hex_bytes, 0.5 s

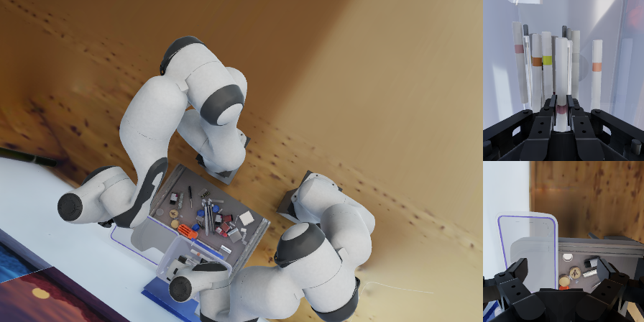R -420 1034 -3, 0 100 0, 50 0 87, 85. L -168 1194 -261, 2 100 -8, 50 6 87, 12. Camera 1259, 0 99 16, 100 0 0

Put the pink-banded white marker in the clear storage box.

8008008008008008000027FD7FF83E8017FB80FBBE
